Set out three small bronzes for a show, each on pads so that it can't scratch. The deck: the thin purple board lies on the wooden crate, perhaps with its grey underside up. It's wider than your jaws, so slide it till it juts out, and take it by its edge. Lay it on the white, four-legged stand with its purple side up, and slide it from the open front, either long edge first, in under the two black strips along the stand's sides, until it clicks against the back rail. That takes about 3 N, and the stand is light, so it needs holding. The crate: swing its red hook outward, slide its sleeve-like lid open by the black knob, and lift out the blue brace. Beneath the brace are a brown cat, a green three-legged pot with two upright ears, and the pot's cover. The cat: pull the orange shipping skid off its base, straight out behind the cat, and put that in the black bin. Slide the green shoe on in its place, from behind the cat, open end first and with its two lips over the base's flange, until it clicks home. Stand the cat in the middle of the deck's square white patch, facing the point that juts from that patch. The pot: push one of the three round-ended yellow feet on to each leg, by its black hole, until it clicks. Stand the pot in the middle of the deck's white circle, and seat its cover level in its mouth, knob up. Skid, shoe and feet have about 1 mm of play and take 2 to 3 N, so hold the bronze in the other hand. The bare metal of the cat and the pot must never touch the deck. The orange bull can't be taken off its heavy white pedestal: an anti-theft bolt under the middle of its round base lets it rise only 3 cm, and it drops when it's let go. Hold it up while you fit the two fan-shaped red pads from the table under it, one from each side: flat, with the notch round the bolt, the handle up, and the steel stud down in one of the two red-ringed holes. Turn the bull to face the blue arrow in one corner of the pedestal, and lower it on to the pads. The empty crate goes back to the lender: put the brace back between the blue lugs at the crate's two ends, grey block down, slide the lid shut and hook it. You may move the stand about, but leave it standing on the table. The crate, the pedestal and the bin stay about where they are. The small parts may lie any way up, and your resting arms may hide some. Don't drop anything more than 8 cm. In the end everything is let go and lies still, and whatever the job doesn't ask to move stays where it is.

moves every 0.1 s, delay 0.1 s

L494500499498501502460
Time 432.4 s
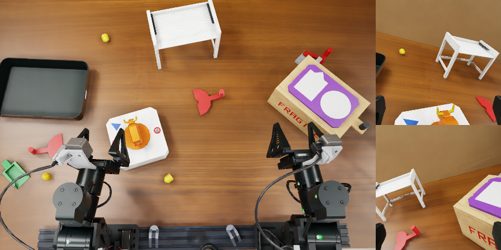C573 R562677303487505599594532510095 L451680301514510599594468490096

L489500497496502504460
L480501494492505508473
L477496491492511511491
L477492490492516513495
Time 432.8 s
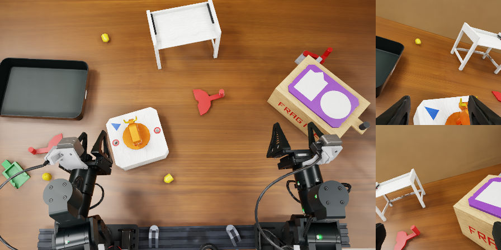C573 R562677303487505599594532510095 L441685300506522597595469501050

L484493490493522514500
L492489493497524515500
L487486494499523517500
L478486495499521520500
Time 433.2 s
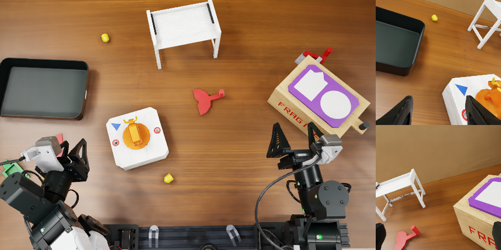C573 R562677303487505599594532510095 L430690295512541590596471500048

L473486497501518521500
L468489497500516524500
L464494495497515524500
L465496496497512523500
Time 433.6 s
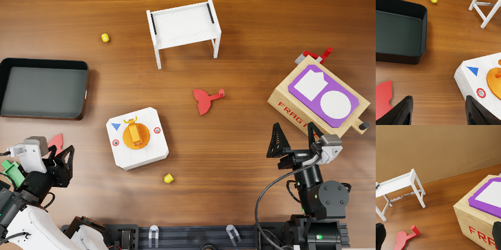C573 R562677303487505599594532510095 L422691292520552583597478491048

L460500494494511523500
L458502491491511522500
L457502492491510520500
L456504491490510519500
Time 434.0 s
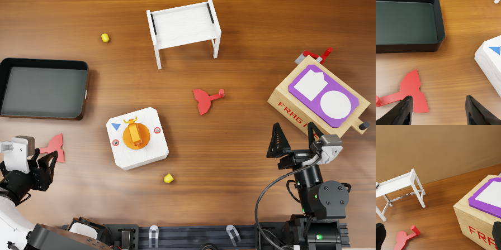C573 R562677303487505599594532510095 L411694290520563575598490483048

L455505489488510518500
L457505489489509517500
L457507490489508516500
L460508490489508515500
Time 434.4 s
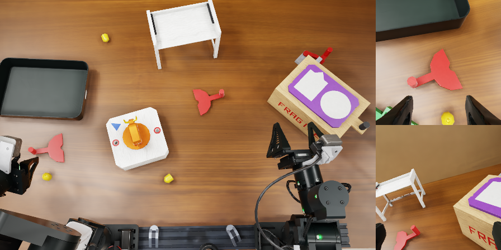C573 R562677303487505599594532510095 L399697287516575565597501475048

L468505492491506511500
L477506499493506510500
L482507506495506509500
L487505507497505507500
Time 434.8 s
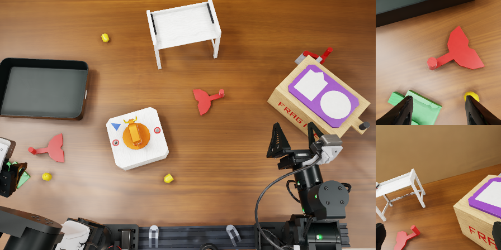C573 R562677303487505599594532510095 L391700284512582556595507469048

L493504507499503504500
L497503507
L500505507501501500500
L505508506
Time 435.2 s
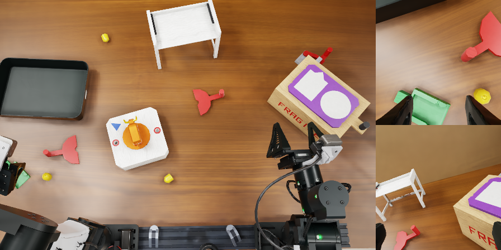C573 R562677303487505599594532510095 L389702285510584553594510467048

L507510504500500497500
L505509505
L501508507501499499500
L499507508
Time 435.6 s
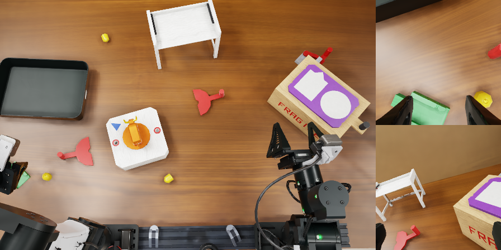C573 R562677303487505599594532510095 L389704286510584553594510466048

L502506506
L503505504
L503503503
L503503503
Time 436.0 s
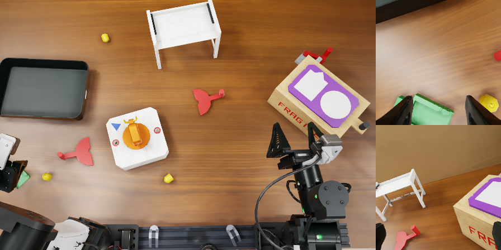C573 R562677303487505599594532510095 L389705287509584553594511467048

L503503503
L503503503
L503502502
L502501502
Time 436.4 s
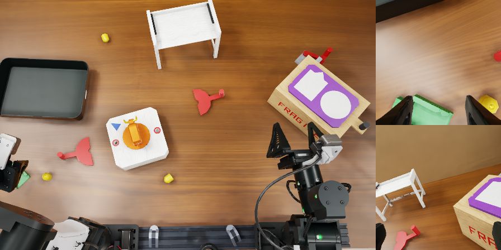C573 R562677303487505599594532510095 L389706287510584553594510467048

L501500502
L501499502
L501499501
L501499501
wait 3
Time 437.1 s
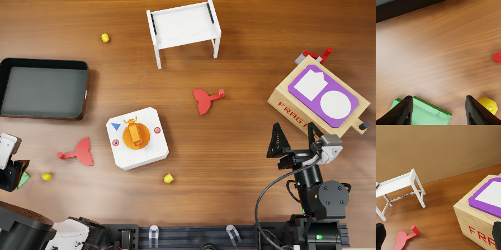C573 R562677303487505599594532510095 L389706288510584553594509467048

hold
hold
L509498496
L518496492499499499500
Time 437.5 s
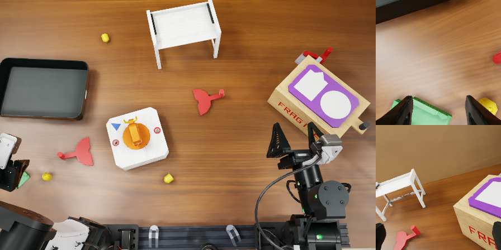C573 R562677303487505599594532510095 L390707288511584553594509467048

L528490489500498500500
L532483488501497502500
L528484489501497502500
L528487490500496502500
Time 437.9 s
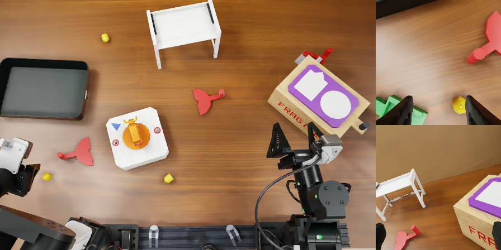C573 R562677303487505599594532510095 L399704284510584554594509468048

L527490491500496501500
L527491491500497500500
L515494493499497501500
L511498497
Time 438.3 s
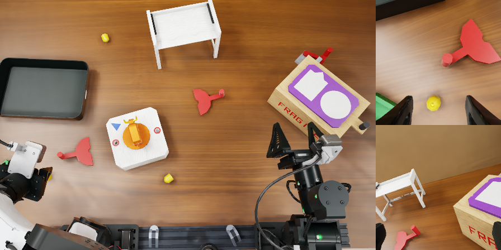C573 R562677303487505599594532510095 L408701282508583555595510471048

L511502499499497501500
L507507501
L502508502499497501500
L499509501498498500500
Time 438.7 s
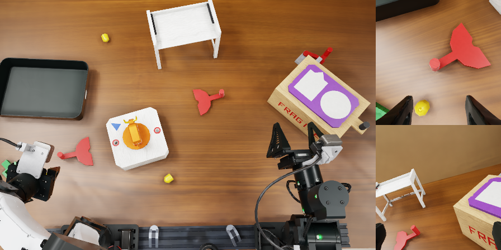C573 R562677303487505599594532510095 L412702282508582556595510471048

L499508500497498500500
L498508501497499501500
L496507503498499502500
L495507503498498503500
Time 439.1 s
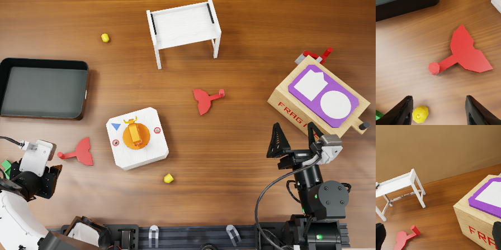C573 R562677303487505599594532510095 L412704284509582556595510472048

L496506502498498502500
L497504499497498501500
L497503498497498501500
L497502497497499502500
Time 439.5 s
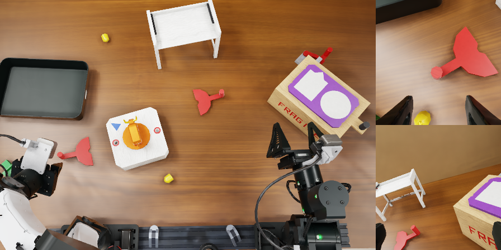C573 R562677303487505599594532510095 L412705285508582557595510472048

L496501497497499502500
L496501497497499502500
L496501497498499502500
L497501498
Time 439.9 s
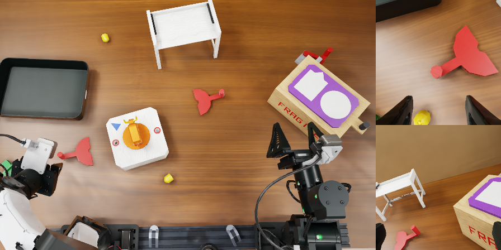C573 R562677303487505599594532510095 L412706285508583556595510472048

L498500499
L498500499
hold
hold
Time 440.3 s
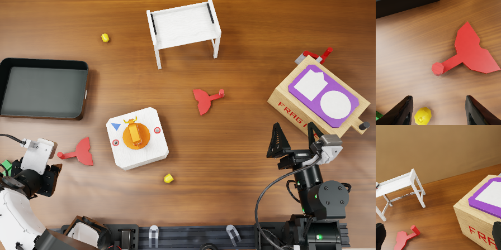C573 R562677303487505599594532510095 L411706285507583555596511472048

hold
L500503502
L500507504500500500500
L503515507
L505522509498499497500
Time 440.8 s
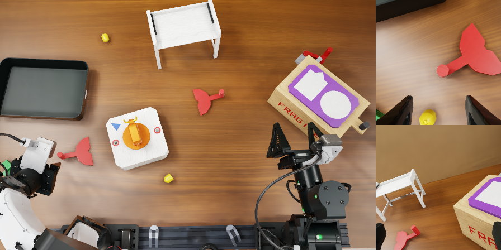C573 R562677303487505599594532510095 L410707286505583556595513472048

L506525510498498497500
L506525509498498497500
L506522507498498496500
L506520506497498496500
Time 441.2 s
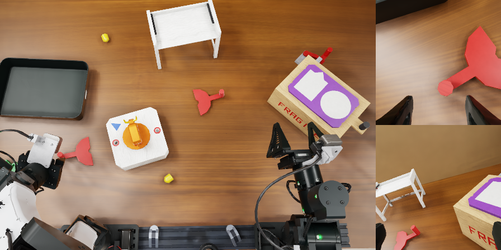C573 R562677303487505599594532510095 L410713291504582557595514472048

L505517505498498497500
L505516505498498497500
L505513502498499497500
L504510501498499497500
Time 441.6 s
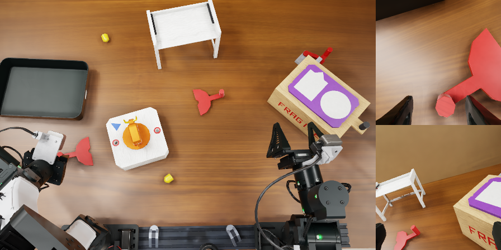C573 R562677303487505599594532510095 L411718293505583556595513473048

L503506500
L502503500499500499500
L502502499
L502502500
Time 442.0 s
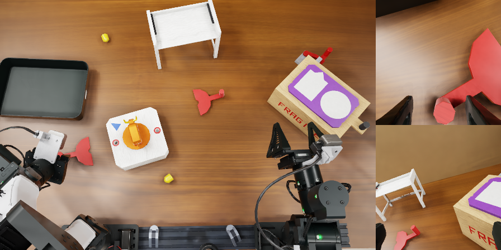C573 R562677303487505599594532510095 L411719294505583556596512473048

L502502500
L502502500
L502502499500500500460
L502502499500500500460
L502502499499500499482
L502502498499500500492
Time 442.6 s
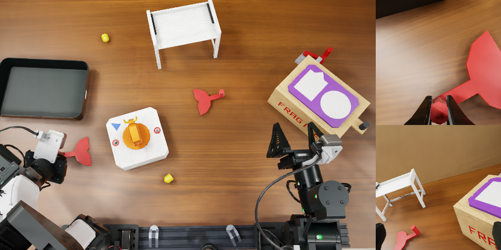C573 R562677303487505599594532510095 L411719294505583556596512474015

L502502498499501500492
L502502498499501500493
L497490502501500502490
L493478505502500503490
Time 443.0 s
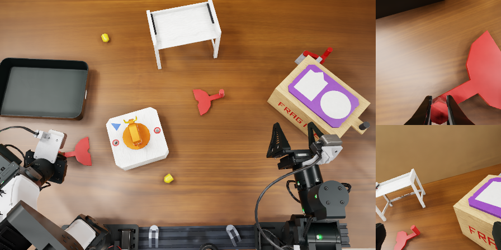C573 R562677303487505599594532510095 L411719294505583556596511474015

L494476505502500503490
L492476507503500504490
L494479506503500502490
L497482504
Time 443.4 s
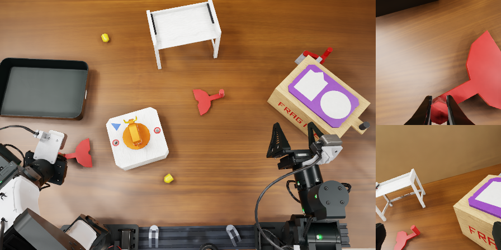C573 R562677303487505599594532510095 L413716292506584553596510474015

L494482507503500502490
L492483508504500503490
L492485509504500503490
L492485509504500503490
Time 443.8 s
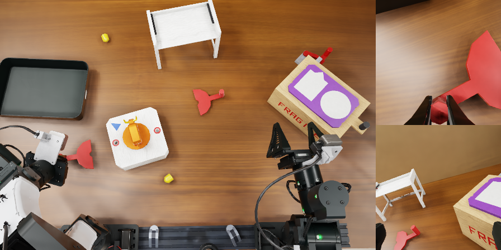C573 R562677303487505599594532510095 L414716291507585552596508473015

L492485509504500503490
L492485509504500503490
L493488507503500502490
L497493504
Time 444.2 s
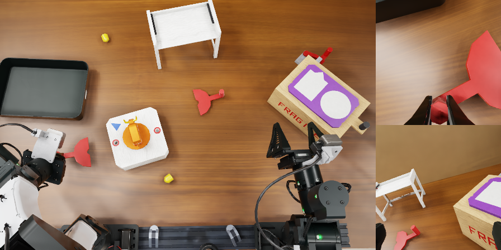C573 R562677303487505599594532510095 L412713293505584554596511473015

L499497502
hold
hold
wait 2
R493498501499499499460 L504495502
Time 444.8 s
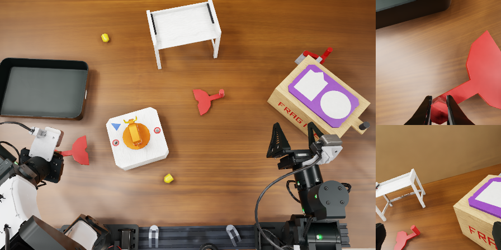C573 R562677303487505599594532510095 L411712293505584555596512474015

R486495503498499497460 L508491503
R475494505496499496473 L515483506500499501490
R472487507497501494491 L520478507
R483480507501505494500 L515482505498496501490
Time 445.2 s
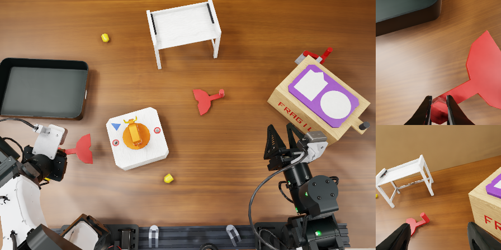C573 R553681303478514597594531517050 L416708295507583555595511471015

R485477509502507495500 L515492500497494501490
R480478510501506495500 L519502496495493500490
R471479511499504495500 L525506492494493500490
R483479510500506497500 L518512489493493499490
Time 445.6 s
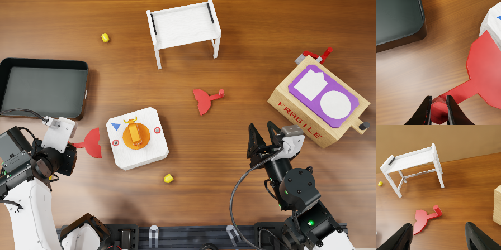C573 R542681304475520595595525519048 L424702297506583556595513470015

R482478509501506498500 L515514491495491499490
R475477509501504499500 L516513495497491500490
R465478509500502498500 L520511499500492501490
R476478509502503500500 L511511498499492501490
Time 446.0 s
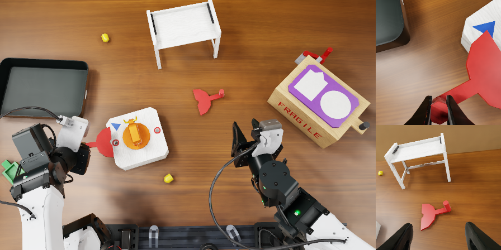C573 R532681305476528593596518520048 L432702298506583556595512472015

R475479508502503500500 L501512494497491501490
R470482506500502499500 L495513492496492501490
R460482506499501498500 L495512493497495502490
R473485505 L496513493497496502490
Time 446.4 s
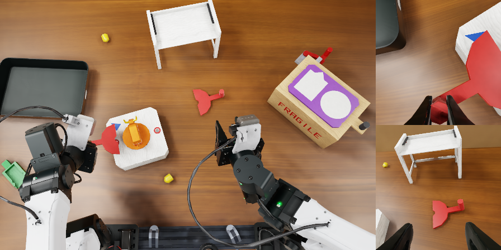C573 R522681306475533591597512522048 L434702298504582557596512476015

R473486504501503501500 L497513493497497502490
R468488503500502500500 L497509495497498501490
R459491502499501498500 L498504498
R472488503 L499502499
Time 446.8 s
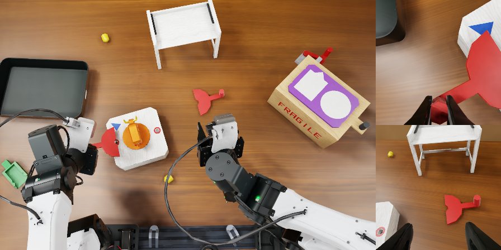C573 R511683306475539589597508524048 L434705297501584555597513478015

R471489502501502501500 L499502499
R467493500500502500500 L500502499
R458496498499500500500
R471493500
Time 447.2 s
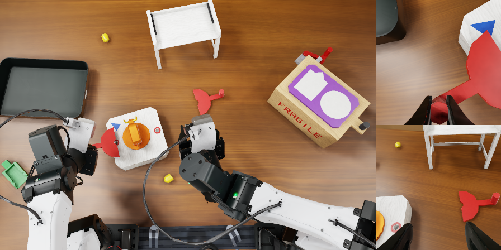C573 R501686304475543586596504526048 L433705296501584554597513479015

R471493498501502502500
R467496496501502501500
R458500494500501500500
R471496498
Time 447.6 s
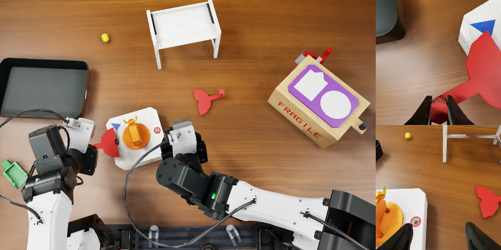C573 R491689302474547584596502529048 L433705296501584554597513479015

R472497496501502502500
R469499494501502502500
R465503492
R472500494502502502500
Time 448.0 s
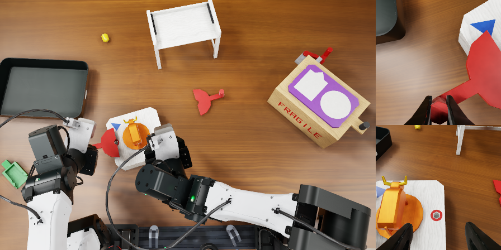C573 R481693299474550583595500530048 L433705296501584554597513479015

R477498496502503502500
R479496497502503502500
R480496497502503503500
R483496497502502503500
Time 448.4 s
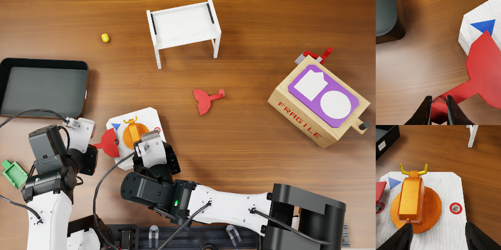C573 R475697296474552582595499531048 L433705296501584554597513479015

R485494498502502503500
R486493499503502502500
R486493499503502502500
R486494499503502502500
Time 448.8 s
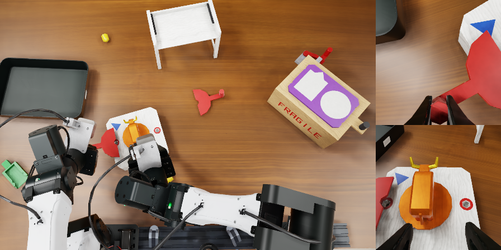C573 R472699295474552581595500531048 L433705296501584554597513479015

R486494499502502502500
R488493500503502502500
R490490501503503503500
R492489502503503503500
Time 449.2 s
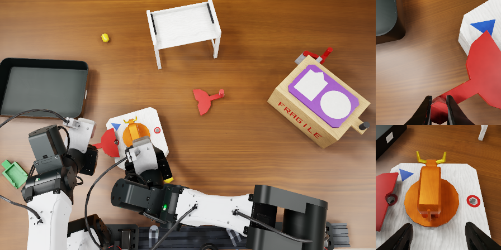C573 R470701293474553581595499531048 L433705296501584554597513479015

R492488503503502503500
R493489503503502502500
R493490503503502502500
R495492502503502501500
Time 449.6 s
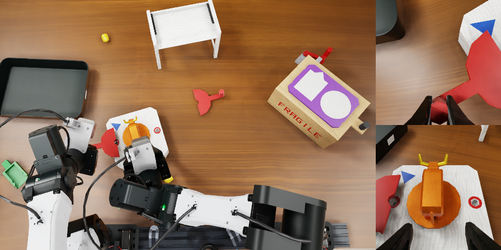C573 R469700294474552581595500531048 L433705296501584554597513479015

R497496501
R499498500
hold
hold
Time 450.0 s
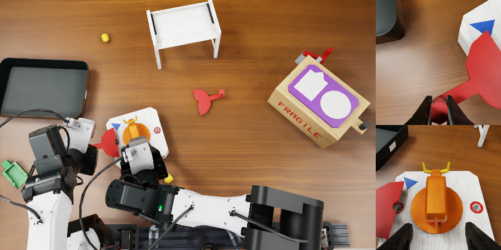C573 R468698294475550583596500529048 L433705296501584554597513478015

hold
hold
R498503507
R497506515499499500500
R495509522
